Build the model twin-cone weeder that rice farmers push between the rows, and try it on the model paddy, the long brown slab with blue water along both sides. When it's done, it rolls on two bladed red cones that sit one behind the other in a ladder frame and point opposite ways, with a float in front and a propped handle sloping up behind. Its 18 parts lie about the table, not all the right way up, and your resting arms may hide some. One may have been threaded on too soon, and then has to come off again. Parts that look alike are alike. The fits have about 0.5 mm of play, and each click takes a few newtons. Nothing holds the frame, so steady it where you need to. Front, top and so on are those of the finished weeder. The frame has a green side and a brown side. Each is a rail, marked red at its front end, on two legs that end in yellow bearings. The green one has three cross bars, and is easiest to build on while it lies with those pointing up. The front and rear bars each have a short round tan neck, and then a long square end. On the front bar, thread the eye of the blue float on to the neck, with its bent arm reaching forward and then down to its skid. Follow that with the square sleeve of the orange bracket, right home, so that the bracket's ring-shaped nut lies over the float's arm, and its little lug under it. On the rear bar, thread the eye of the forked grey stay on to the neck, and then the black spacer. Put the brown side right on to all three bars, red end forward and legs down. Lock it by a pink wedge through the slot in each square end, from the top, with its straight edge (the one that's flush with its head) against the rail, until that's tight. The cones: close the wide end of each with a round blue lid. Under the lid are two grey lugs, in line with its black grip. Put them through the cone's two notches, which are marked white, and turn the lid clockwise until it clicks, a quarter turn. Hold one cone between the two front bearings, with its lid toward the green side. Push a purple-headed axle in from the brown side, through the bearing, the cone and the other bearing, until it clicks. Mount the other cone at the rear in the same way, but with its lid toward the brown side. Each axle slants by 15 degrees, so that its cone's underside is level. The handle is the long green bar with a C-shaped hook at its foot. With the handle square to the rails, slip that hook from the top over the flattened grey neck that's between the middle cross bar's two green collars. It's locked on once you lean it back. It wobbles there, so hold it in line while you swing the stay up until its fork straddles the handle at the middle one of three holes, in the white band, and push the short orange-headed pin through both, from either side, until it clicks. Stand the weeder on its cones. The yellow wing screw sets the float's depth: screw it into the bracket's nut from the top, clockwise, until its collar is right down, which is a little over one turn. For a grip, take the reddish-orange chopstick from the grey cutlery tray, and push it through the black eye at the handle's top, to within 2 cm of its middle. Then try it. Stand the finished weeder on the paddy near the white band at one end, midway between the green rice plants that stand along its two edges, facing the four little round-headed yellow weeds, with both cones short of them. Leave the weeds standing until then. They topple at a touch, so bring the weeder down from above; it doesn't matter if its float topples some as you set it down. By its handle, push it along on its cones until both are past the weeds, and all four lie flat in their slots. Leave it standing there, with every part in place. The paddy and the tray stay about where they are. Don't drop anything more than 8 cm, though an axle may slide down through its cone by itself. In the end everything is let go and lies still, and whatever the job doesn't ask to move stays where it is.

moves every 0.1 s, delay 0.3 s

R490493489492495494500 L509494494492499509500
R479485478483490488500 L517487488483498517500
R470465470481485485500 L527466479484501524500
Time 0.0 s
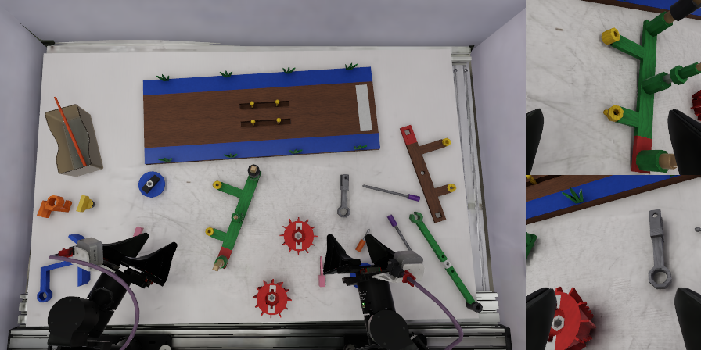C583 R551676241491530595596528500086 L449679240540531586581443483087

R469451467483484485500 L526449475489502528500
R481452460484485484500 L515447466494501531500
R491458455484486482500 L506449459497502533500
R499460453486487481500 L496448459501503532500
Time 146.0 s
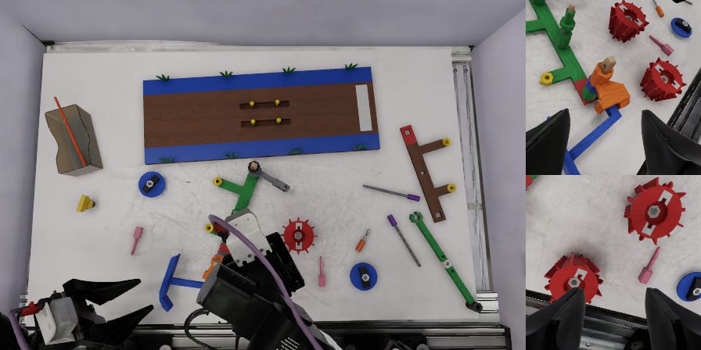C583 R512660234502592540592482535044 L451654217582521553557463427048

R550529573509540502500
R557528569509539502500
R562528565510539501500
R567529559509538500500
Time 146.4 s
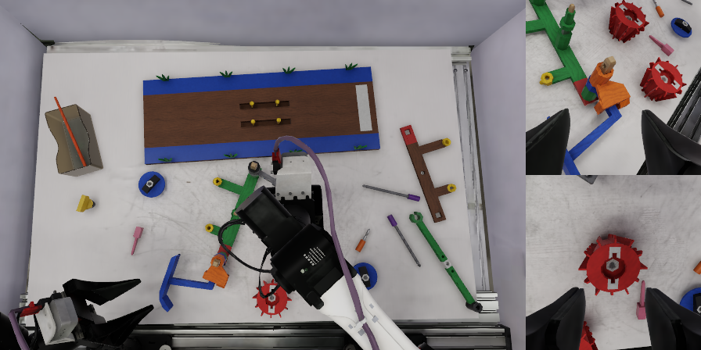C583 R524669256516590541599484496044 L451654217582521553557463427048

R571531554509537499500
R575533548508537499500
R578533543508536498500
R582533537508536498500
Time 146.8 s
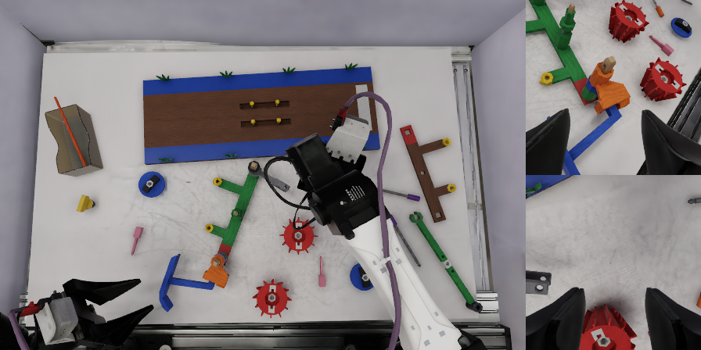C583 R543676274528587539590489459044 L451654217582521553557463427048

R584534532508535497500
R587534524508535496500
R588534520507534496500
R584532512506532496500
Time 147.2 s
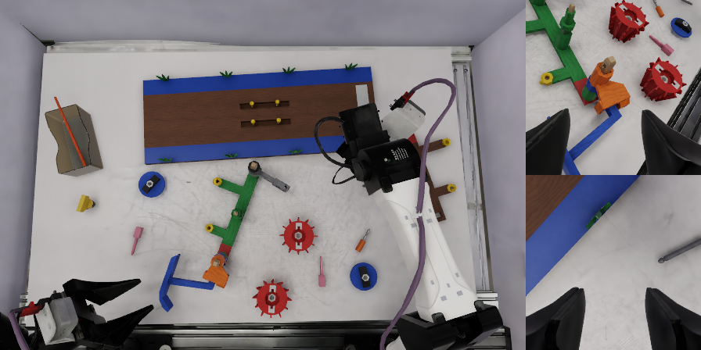C583 R563683285539585534574494432044 L451654217582521553557463427048

R579530507505529496500
R563525502503523496500
R551521498501518496500
R531517497499511496500
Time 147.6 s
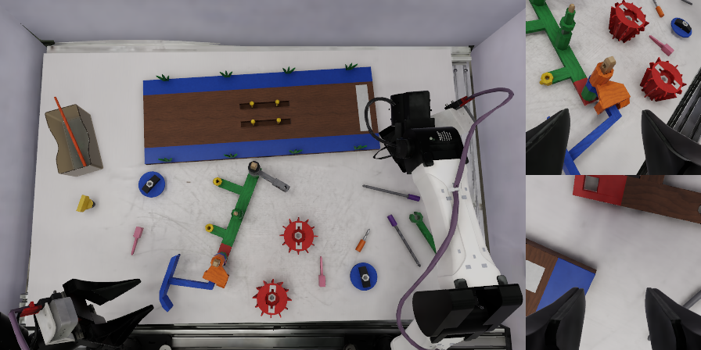C583 R591692291550583524545499411044 L451654217582521553557463427048

R518514498499507497500
R511511498498504497500
R509510498498503497500
R509510496497503497500
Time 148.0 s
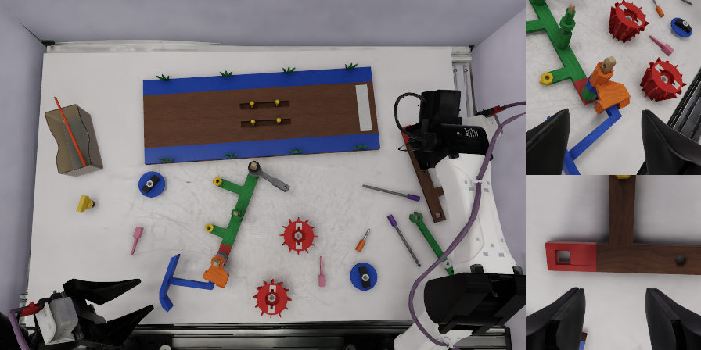C583 R601695292554582520533502405044 L451654217582521553557463427048

R509510496497503497500
R508510496497502497500
R507508496497502498500
R505504497
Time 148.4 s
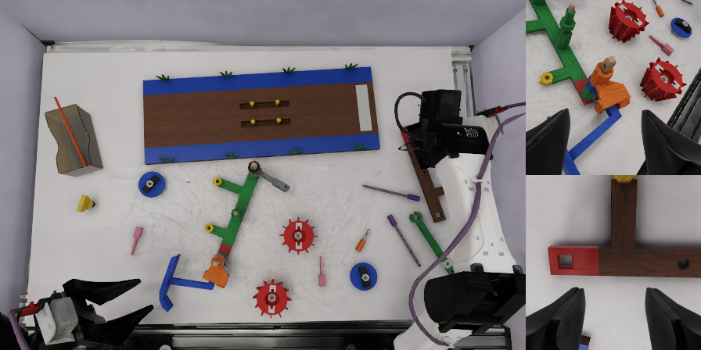C583 R601695292555581520532502405044 L451654217582521553557463427048

R503500499
R501498499
R499497500
R499497500
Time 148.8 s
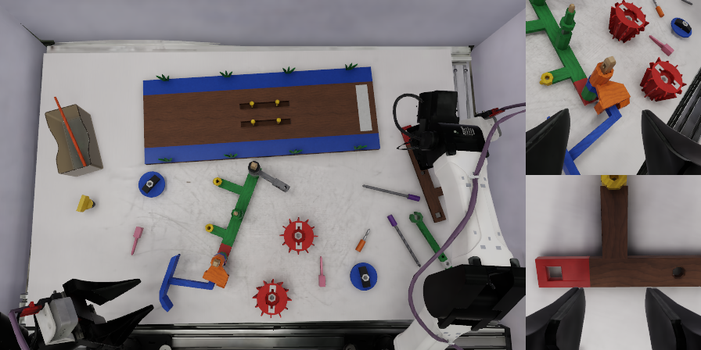C583 R603698291557581517530499405044 L451654217582521553557463427048

R499497500
R499497500
R499497501
R499497502
R499497502
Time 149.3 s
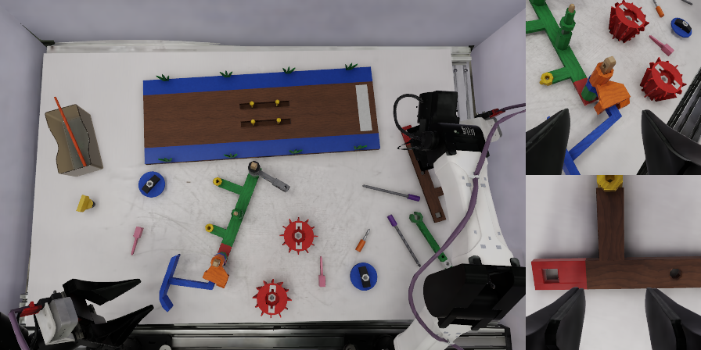C583 R603698291557581516530498405044 L451654217582521553557463427048

R499497502
R499498502
R499499501
R499499501
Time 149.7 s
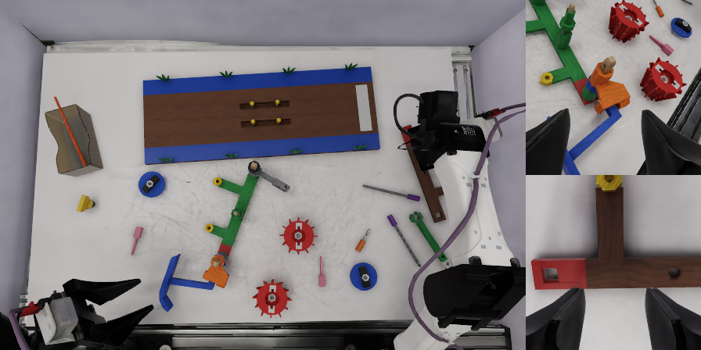C583 R603698291557581516530498405044 L451654217582521553557463427048

hold
hold
R505509505502499501500
R511517510503499500500
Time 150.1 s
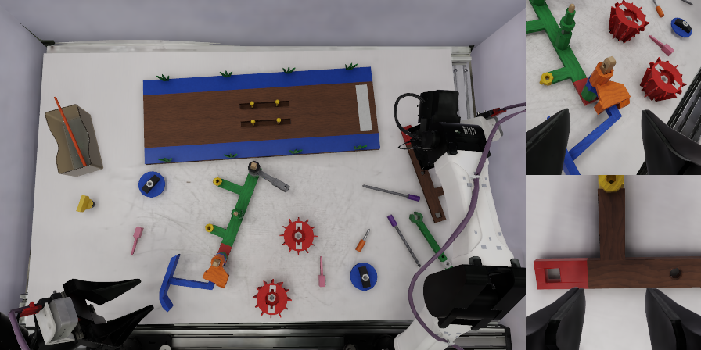C583 R603697291557580517530499405044 L451654217582521553557463427048

R514521512503498500500
R516527508
R513530503
R510528501498498502500
R507524501498498502500
R505520501498498502500
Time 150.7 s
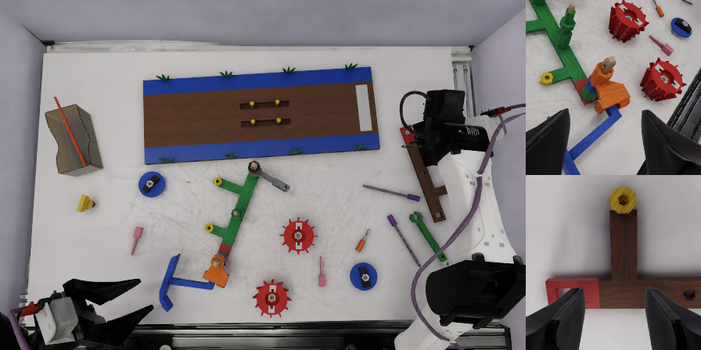C583 R607700294558579520529503404044 L451654217582521553557463427048

R503519499498498502500
R503520498497498502500
R503520497497498502500
R504522496497498503500
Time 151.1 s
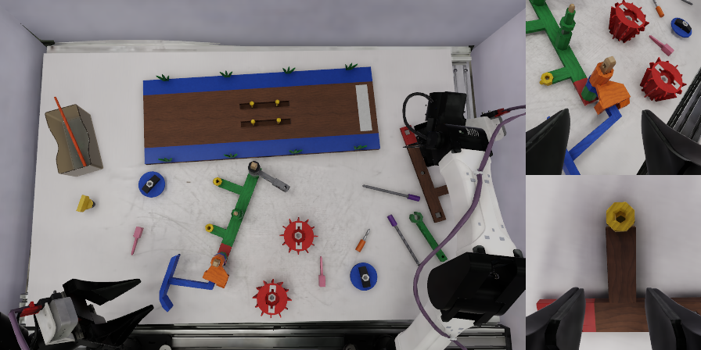C583 R610704295558579519529502404044 L451654217582521553557463427048

R503520496497498503500
R501518496497498503500
R499515497497498502500
R497514497497498502500
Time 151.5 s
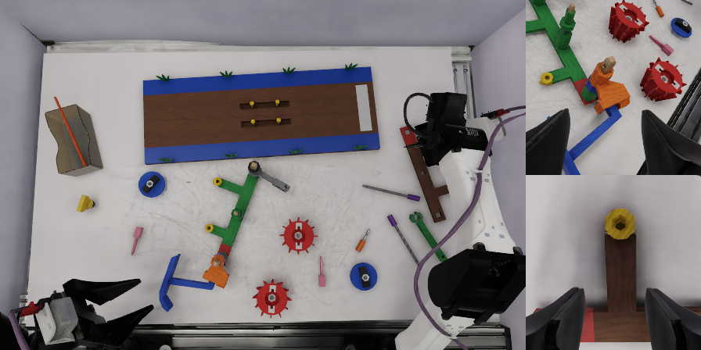C583 R612706295558579519528502404044 L451654217582521553557463427048

R497514497497498502500
R497513498498498502500
R497512498498498502500
R498509498
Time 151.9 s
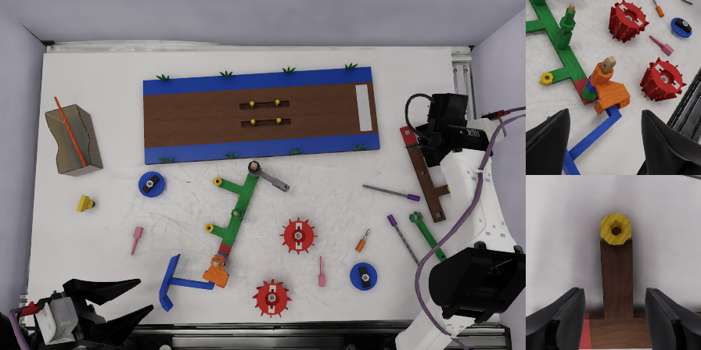C583 R612706295558579518528501404044 L451654217582521553557463427048

R499504499
hold
hold
R501498500
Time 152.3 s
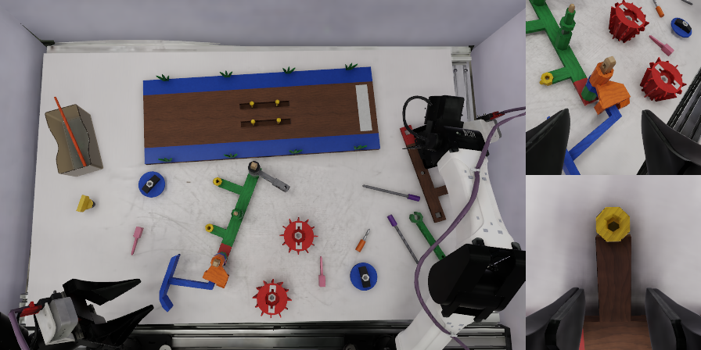C583 R611710294556581517530500405044 L451654217582521553557463427048

R501498500
R501498500
R501498500
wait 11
R500498500500500500460
R500498500500500500460
R500498501500500500466
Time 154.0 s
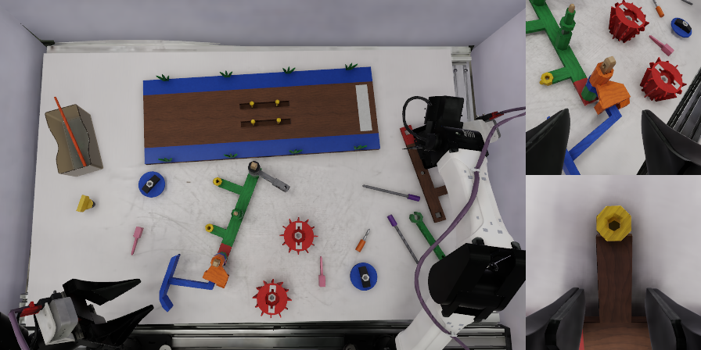C583 R611710294556581517530500405044 L451654217582521553557463427048

R500498501501500500479
R501498501501500500479
R501498501501500500478
R500487498499500500490
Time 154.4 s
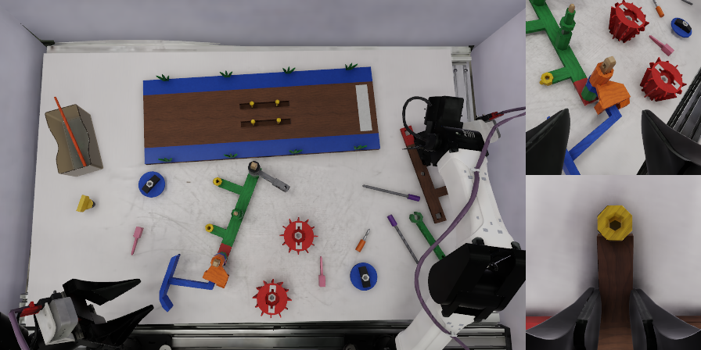C583 R611710294556581517530499405022 L451654217582521553557463427048

R499476495
R500468499
R500464502502500500490
R500470502
R500480500
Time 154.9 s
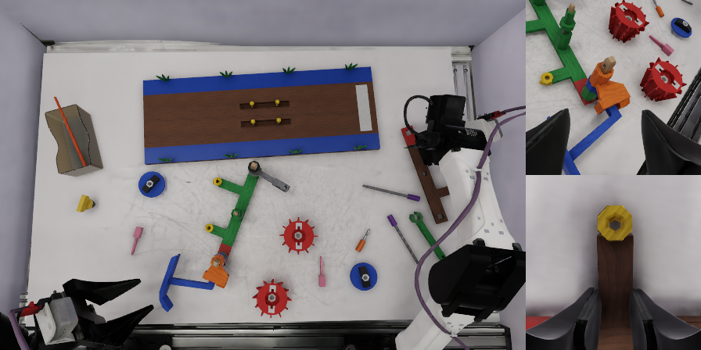C583 R611707293556581516530498405022 L451654217582521553557463427048

R499487497
R499487498
R499486500
R500486501
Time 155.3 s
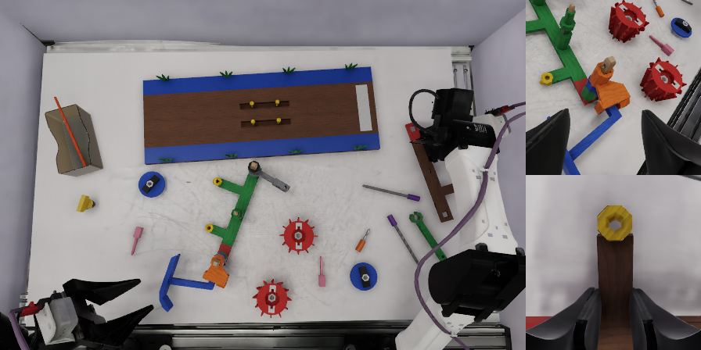C583 R612703294556581516530498405022 L451654217582521553557463427048

R500487501
R500487502
R500488502
R500492501
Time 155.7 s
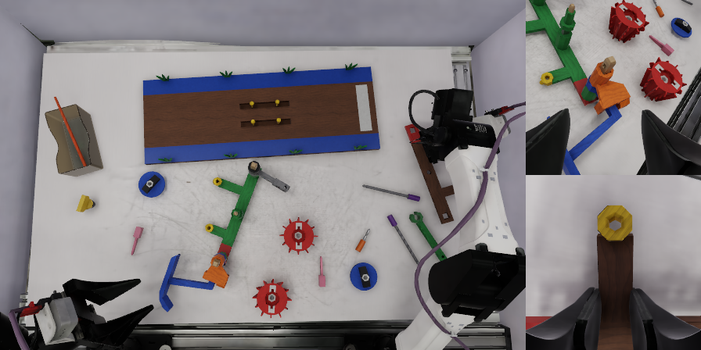C583 R611703294556581515530497405022 L451654217582521553557463427048

R500498501
R500503500
R500504500
R500504500
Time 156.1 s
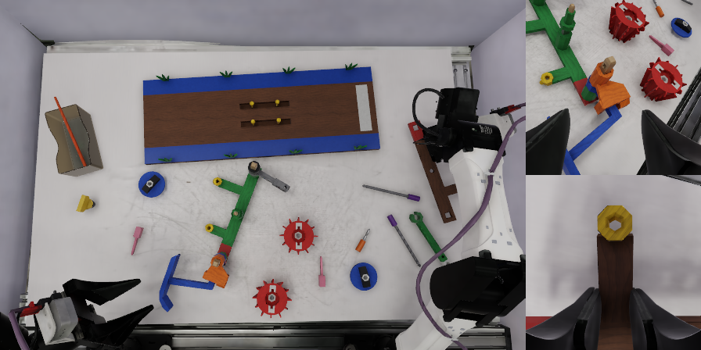C583 R612699294556581518530501405022 L451654217582521553557463427048

R500504500
R500504500
R499504500
R500504500
R500504500
R500504500
R500504500
R500503500
R500503500
R500503500
R500503500
R475491503495489498490
R451479507491477497490
R429466510490468495490
R414460510490463494490
R412460503489463493490
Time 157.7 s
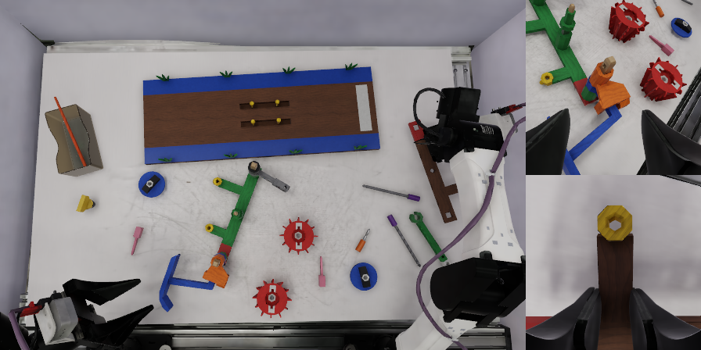C583 R610697295556581519533499406022 L451654217582521553557463427048

R419457495490464492490
R426453489491465491490
R427454484492465491490
R426450478493465490490
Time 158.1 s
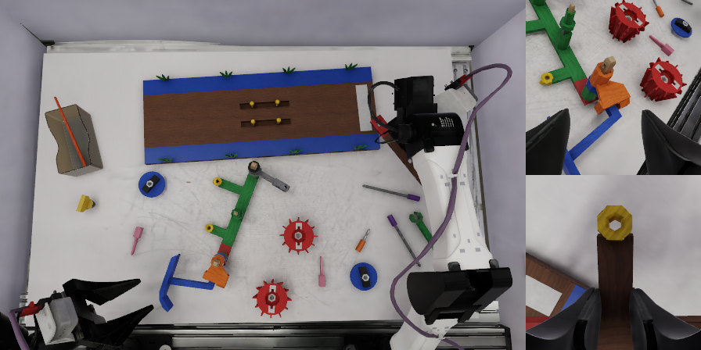C583 R582686299550580534565492424022 L451654217582521553557463427048

R425445475495464490490
R423450471496461493490
R421456468496459496490
R419472466493455500490
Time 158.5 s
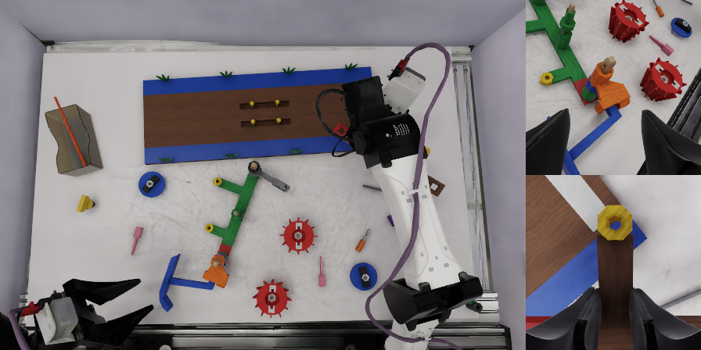C583 R558675296542579545586482452022 L451654217582521553557463427048

R416482466491453504490
R413491463491450506490
R412494460491448508490
R412494454492447508490
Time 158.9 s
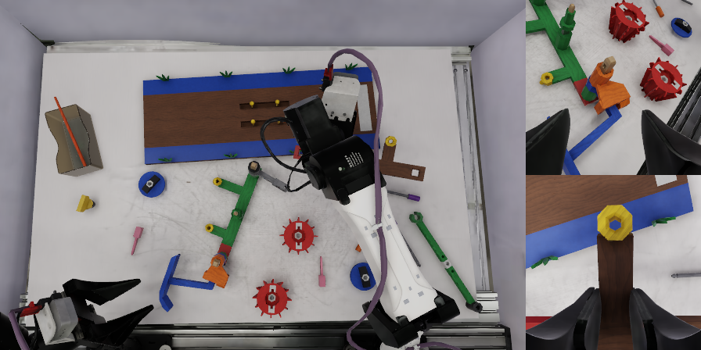C583 R534669287523582553597478491022 L451654217582521553557463427048

R412493451493446509490
R415492446495446510490
R418492442496445511490
R425491439497447512490
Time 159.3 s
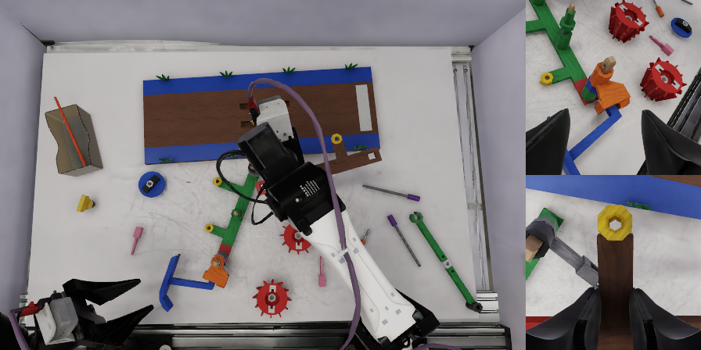C583 R509671275495589546591485539022 L451654217582521553557463427048

R429488439498449513490
R440485447500458512490
R450485454502466512490
R464490466503476510490
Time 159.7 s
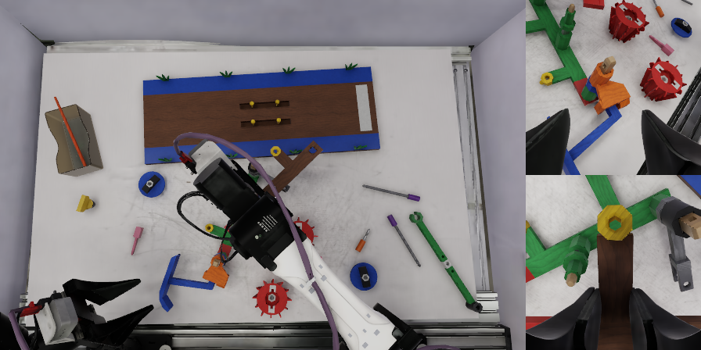C583 R490673260473591531567494574022 L451654217582521553557463427048

R473496476503483509490
R482499484503489508490
R487502488502493506490
R490497490502494506490
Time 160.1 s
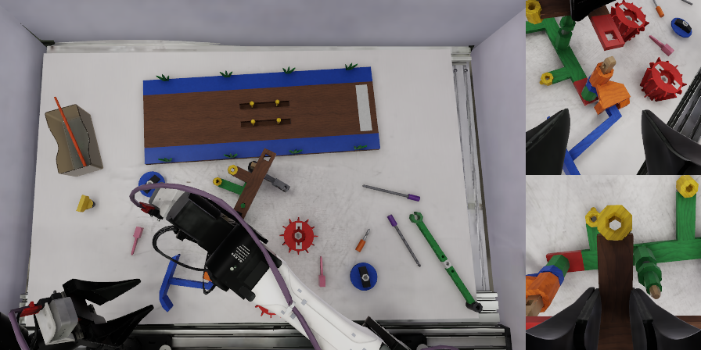C583 R478675246460590518541500591022 L451654217582521553557463427048

R490489492503495506490
R490488492502495506490
R491489492502496506490
R491489491502496506490
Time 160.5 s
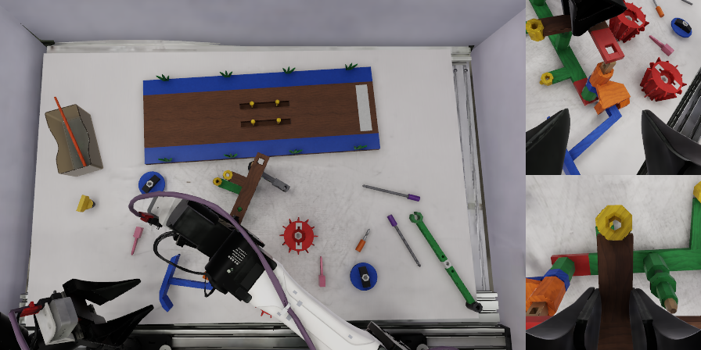C583 R477678245459590517539500592022 L451654217582521553557463427048

R491489491502496505490
R492489492502496505490
R493490495502497504490
R497494499501498503490
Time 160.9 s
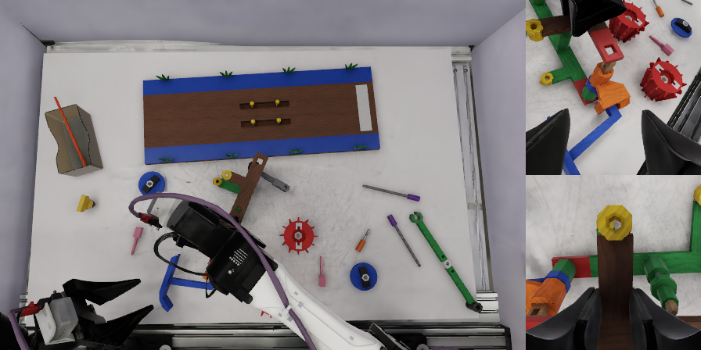C583 R476678244458589517538500593022 L451654217582521553557463427048

R500497501
R501501502
R502503502
R502503502
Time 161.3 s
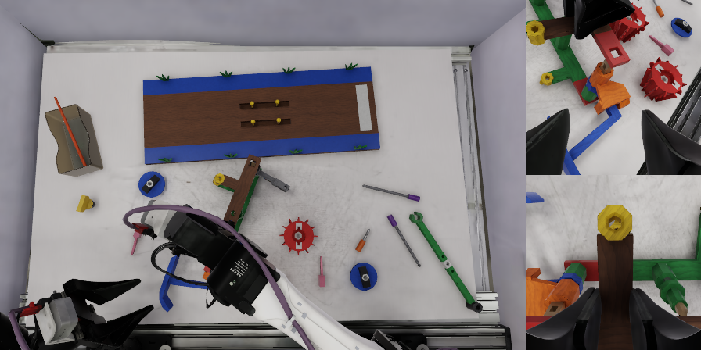C583 R474674243453586517534500594022 L451654217582521553557463427048

R502503501
R501503500
R501503500
R501503500
R501503500
R501503500
R501503500
R501503500
R501503500
R501503500
R501503500
R500503500
R502505500
R503507501500501499490
R505509502
R503506503
R501500505
R499496505
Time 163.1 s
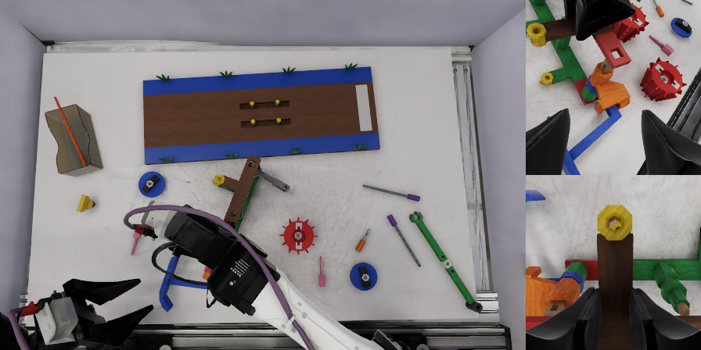C583 R475676242454587516534501594022 L451654217582521553557463427048

R499495505
R500495505
R500495504
R500495504
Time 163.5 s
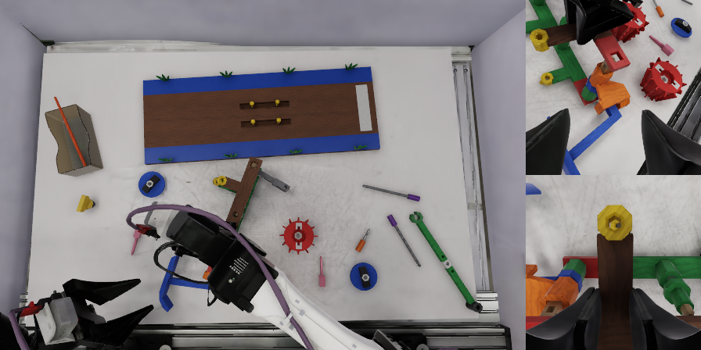C583 R475678242455588515534501594022 L451654217582521553557463427048

R500495504
R500494502
R500494501
R500494500
R500495500
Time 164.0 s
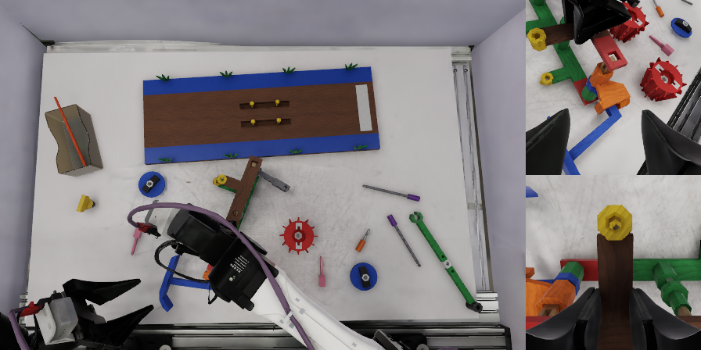C583 R475678243455588516534500594022 L451654217582521553557463427048

R500496500
hold
hold
hold
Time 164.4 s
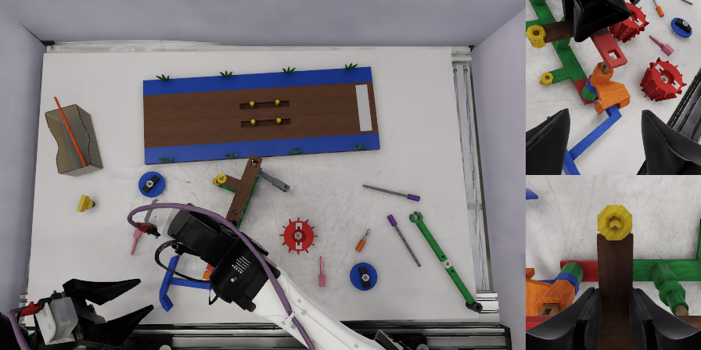C583 R475677243454587517534500594022 L451654217582521553557463427048

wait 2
R499501498
R498501496499499499490
R498501497
R498501497
R498501497
R498501497
R498501497
R498501497
R498501499
R499502500
R499504500
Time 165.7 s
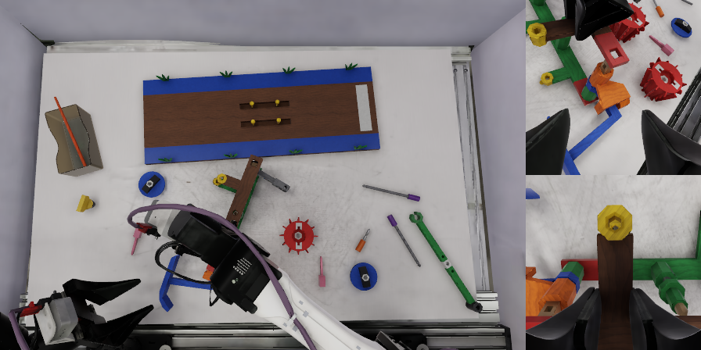C583 R475676243454587517534500594022 L451654217582521553557463427048

R499505500
R499506500
R499505500
R499506500
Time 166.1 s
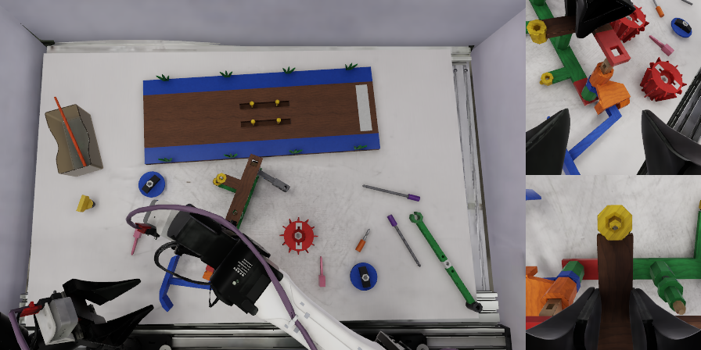C583 R475675243453587517534500594022 L451654217582521553557463427048

R499505500
R499504500
hold
hold
